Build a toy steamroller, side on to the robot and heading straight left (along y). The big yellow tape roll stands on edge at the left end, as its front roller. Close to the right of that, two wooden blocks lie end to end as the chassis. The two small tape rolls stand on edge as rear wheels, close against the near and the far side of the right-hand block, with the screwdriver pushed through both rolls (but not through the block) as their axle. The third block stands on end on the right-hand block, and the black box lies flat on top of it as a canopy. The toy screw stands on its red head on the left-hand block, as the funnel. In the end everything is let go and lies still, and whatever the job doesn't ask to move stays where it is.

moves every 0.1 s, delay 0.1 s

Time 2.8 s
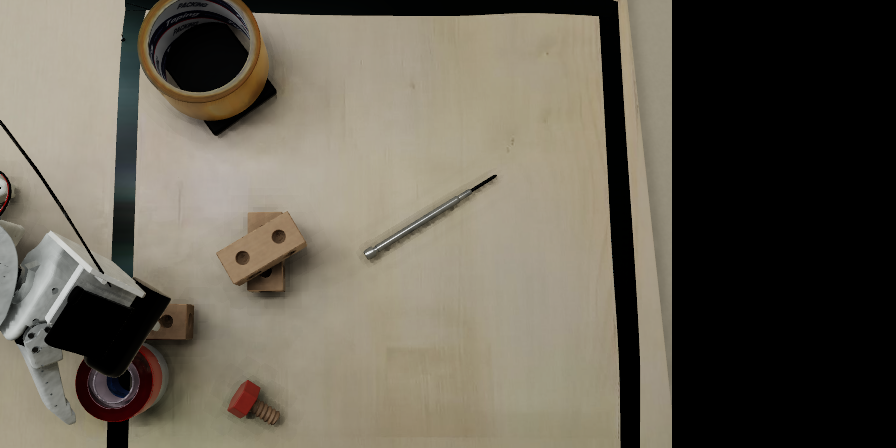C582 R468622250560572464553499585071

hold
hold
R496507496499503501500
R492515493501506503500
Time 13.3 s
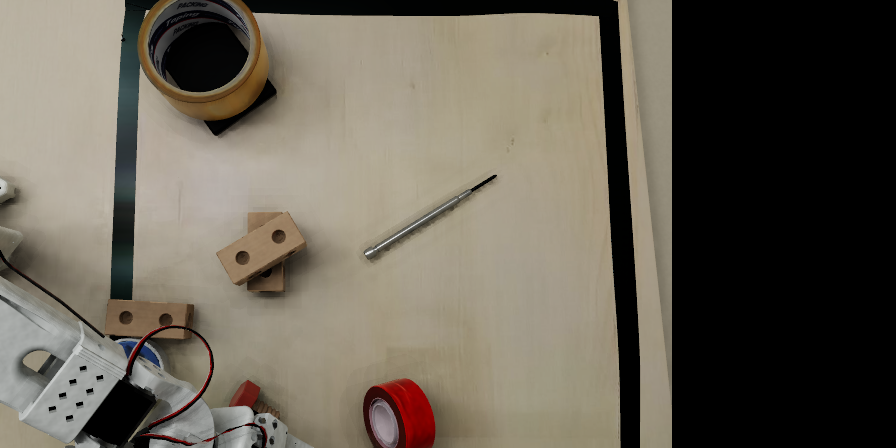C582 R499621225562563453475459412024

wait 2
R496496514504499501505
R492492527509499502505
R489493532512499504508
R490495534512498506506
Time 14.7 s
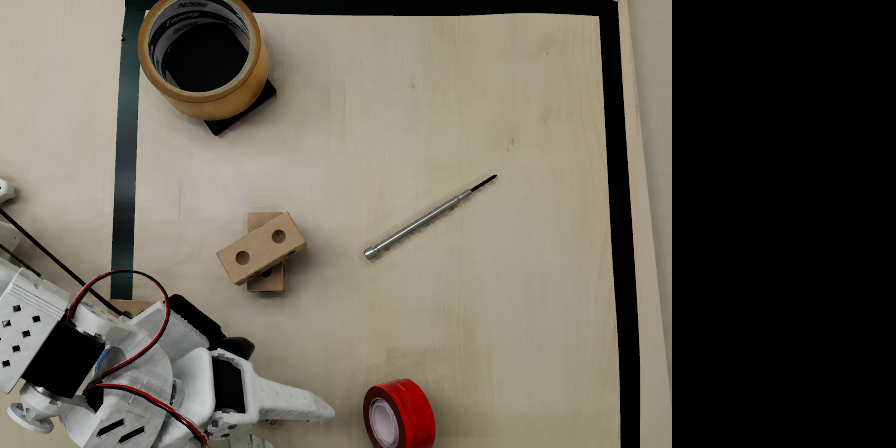C582 R494616235559572462420546463047

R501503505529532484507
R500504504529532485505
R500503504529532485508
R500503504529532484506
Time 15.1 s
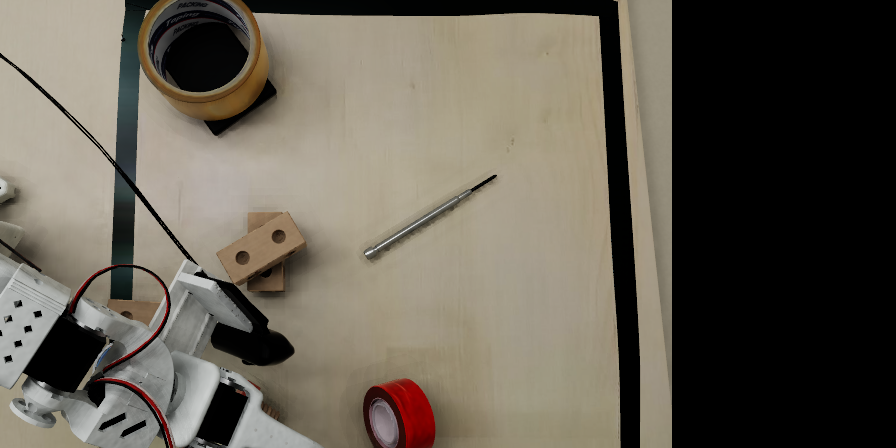C582 R494616235559572463434569529055

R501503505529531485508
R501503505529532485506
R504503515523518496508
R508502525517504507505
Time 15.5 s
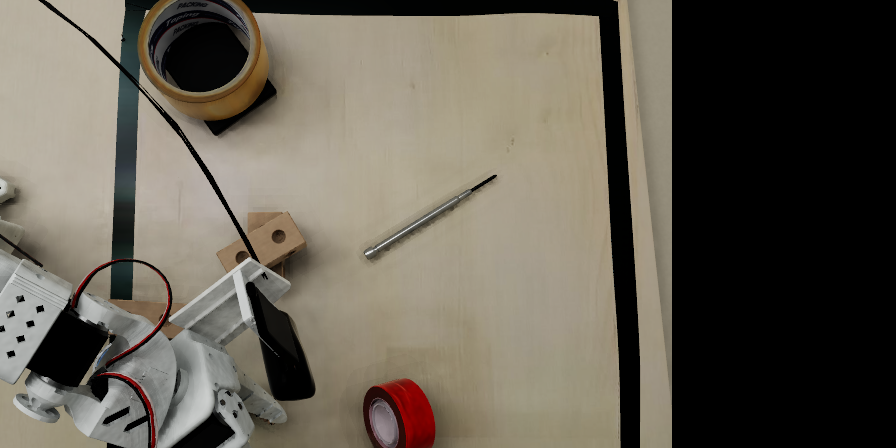C582 R494616236559573465475557578064

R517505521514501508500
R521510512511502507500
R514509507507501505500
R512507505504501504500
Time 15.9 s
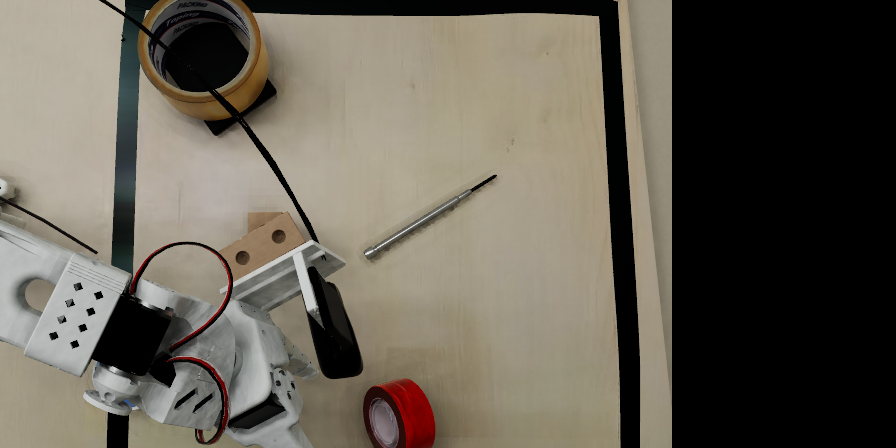C582 R500618242551583477475540588067

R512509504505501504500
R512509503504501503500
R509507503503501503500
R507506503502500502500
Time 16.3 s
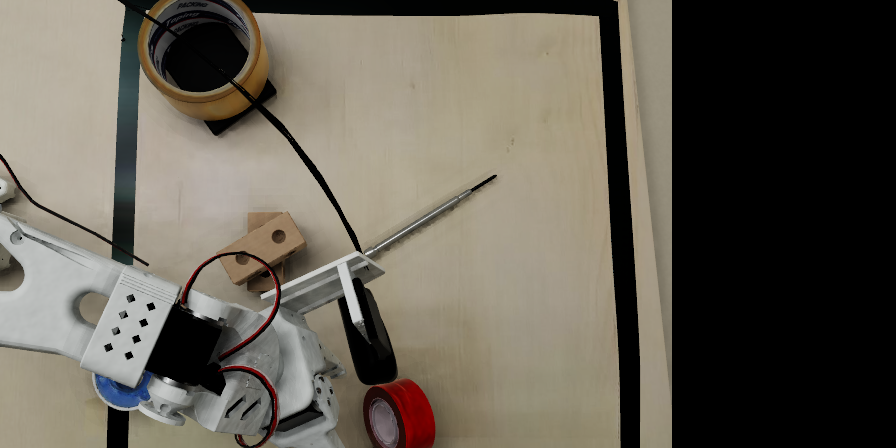C582 R504620241546586480476534591067

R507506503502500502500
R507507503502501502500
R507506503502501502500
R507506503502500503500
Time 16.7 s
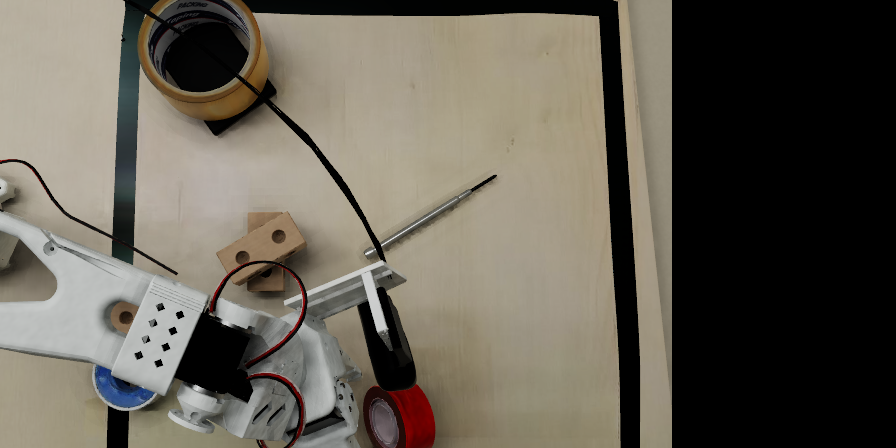C582 R507622241545587481477532592067

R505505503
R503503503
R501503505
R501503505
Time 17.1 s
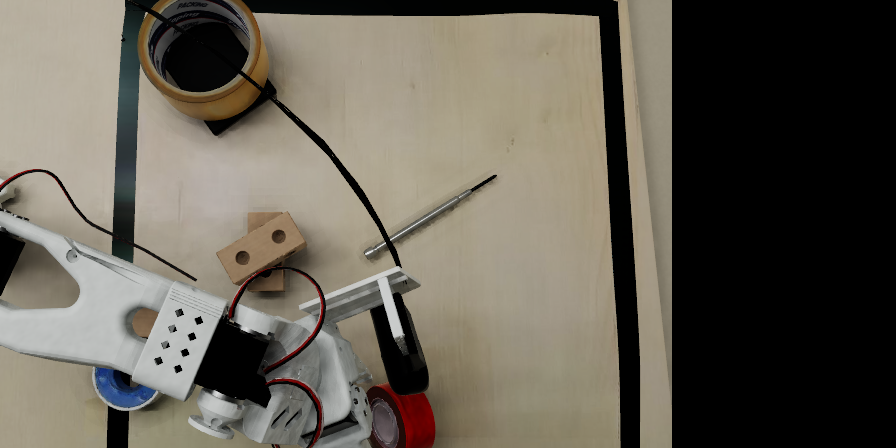C582 R508622240544588482477531592067

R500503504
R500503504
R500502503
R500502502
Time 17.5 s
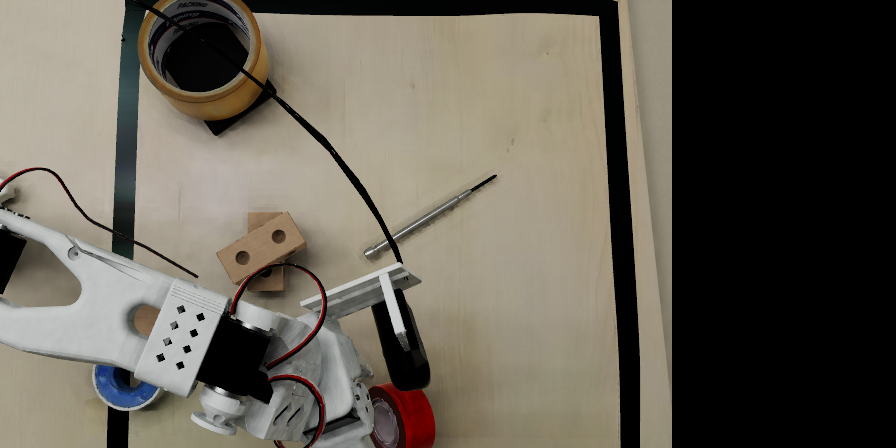C582 R508622241544588482477530592067

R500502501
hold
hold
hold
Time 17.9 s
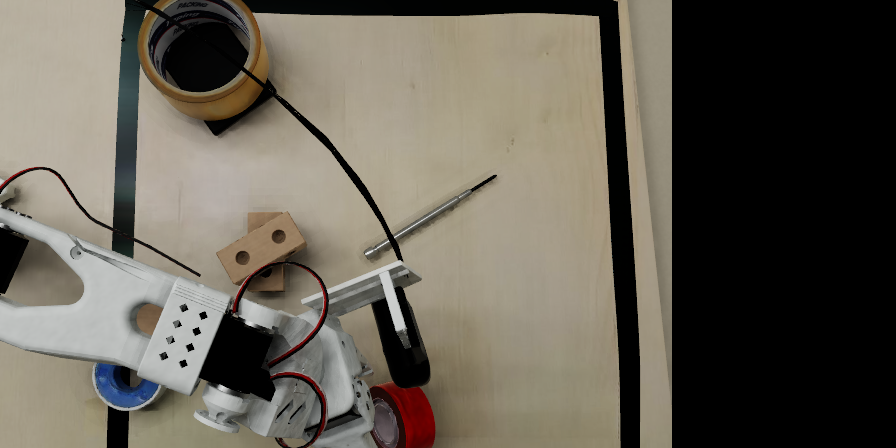C582 R508623241543588482476530592067

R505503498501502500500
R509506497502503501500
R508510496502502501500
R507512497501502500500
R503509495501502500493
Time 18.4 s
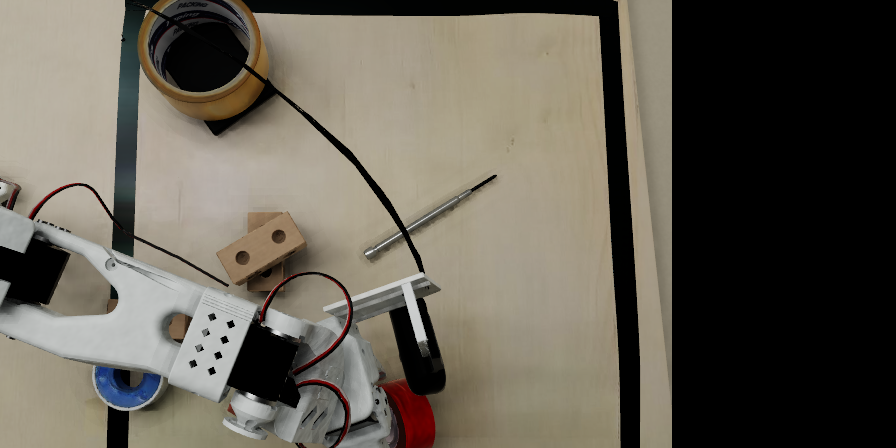C582 R511627240541590483479527594067

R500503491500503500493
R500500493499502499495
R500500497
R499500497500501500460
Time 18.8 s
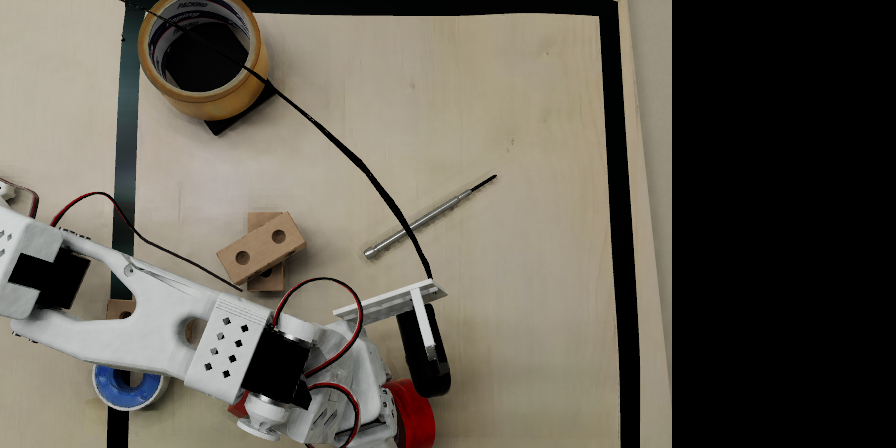C582 R512629240540590484479526594061

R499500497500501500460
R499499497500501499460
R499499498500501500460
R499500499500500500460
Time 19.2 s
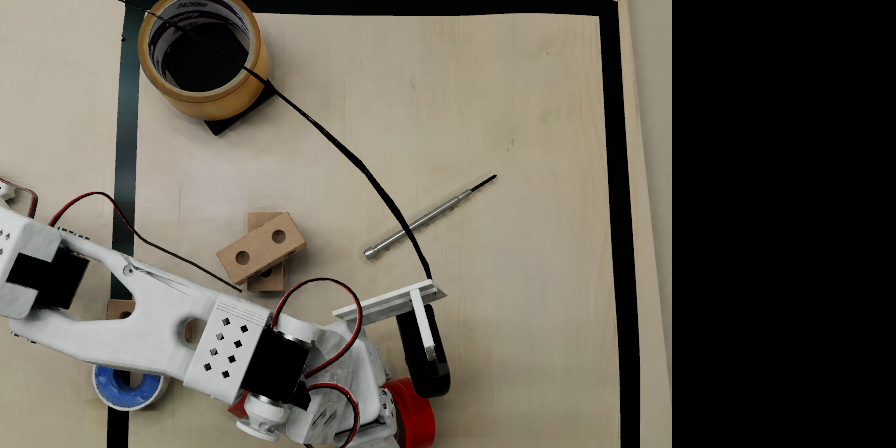C582 R512629240540590484480526594055

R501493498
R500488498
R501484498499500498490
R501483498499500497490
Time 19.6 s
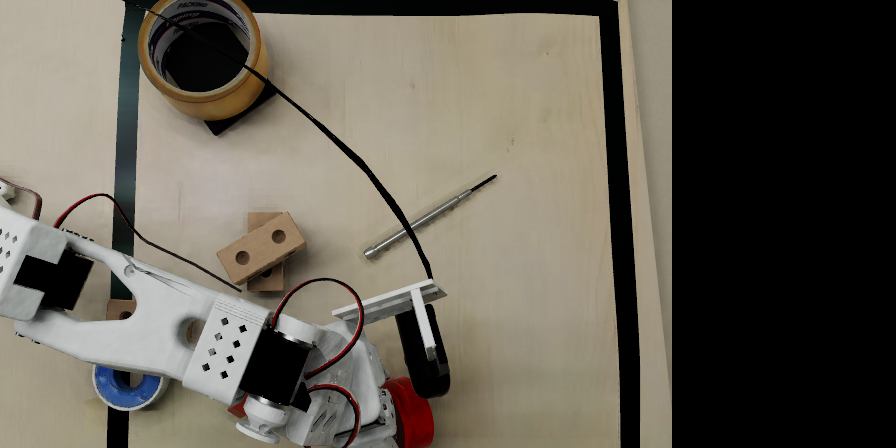C582 R511627240539591484479526594055

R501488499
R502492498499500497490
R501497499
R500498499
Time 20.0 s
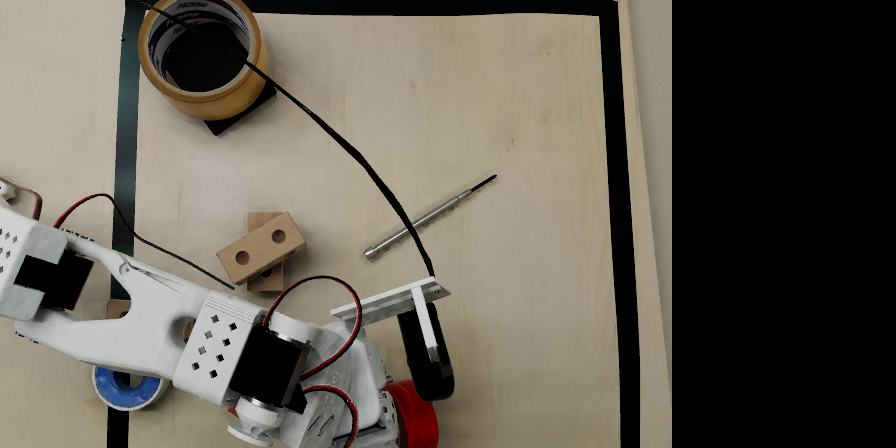C582 R512624240541590483480527594055

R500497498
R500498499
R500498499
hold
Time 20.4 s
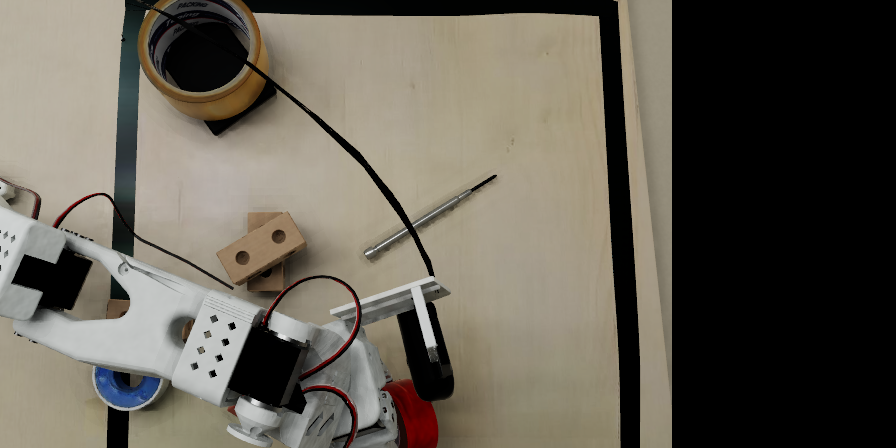C582 R512623240541590483480527594055

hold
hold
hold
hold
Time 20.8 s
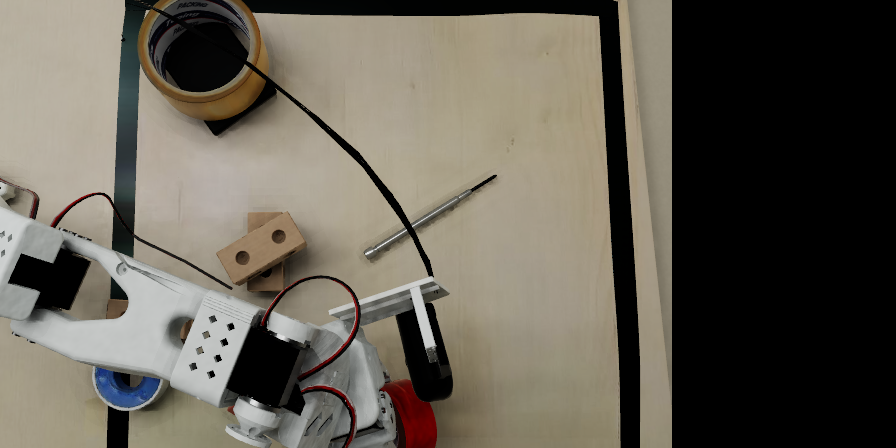C582 R511623240541590483480527594055

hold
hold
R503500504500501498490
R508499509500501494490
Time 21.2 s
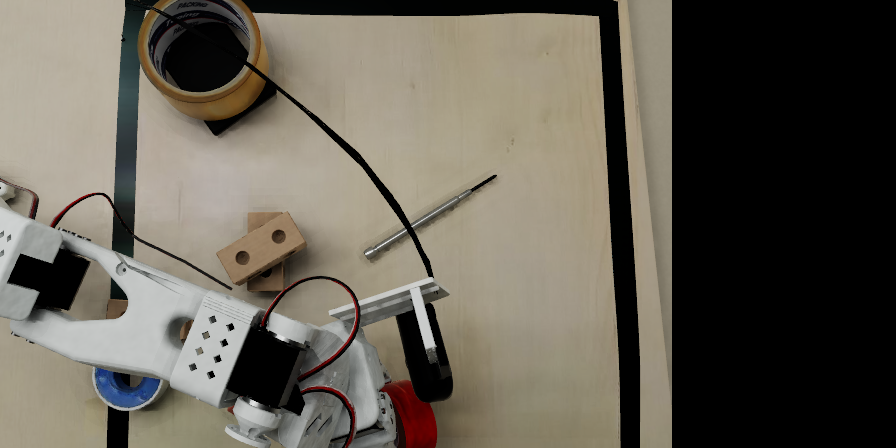C582 R512623240542589483480527594055

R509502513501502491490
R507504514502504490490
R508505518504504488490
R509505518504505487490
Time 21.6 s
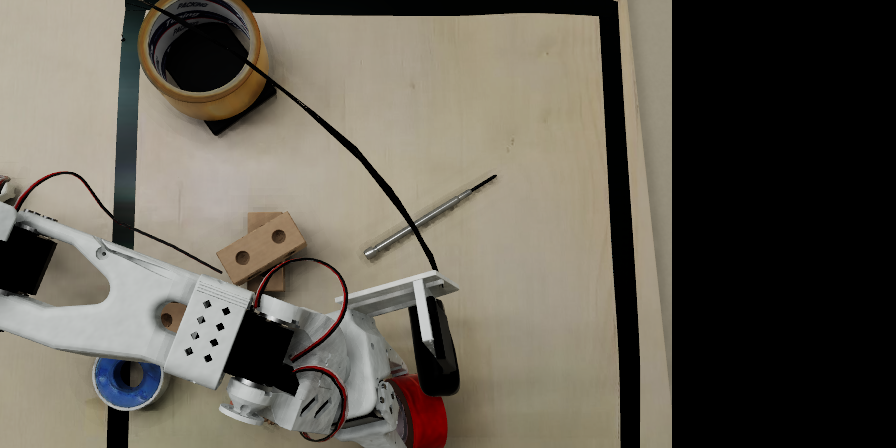C582 R515623242553582480492528596055

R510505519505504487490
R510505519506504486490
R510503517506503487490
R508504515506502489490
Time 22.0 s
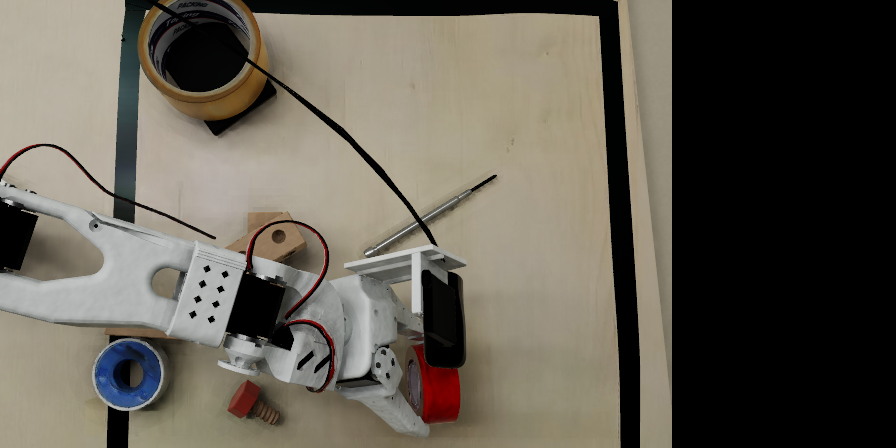C582 R519625247568570480506522597055

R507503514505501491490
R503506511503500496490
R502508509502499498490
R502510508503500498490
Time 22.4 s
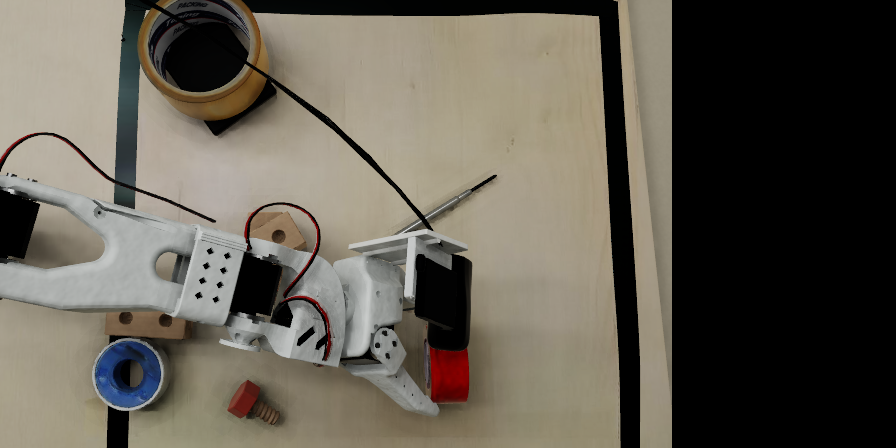C582 R522625250577562481511517598055

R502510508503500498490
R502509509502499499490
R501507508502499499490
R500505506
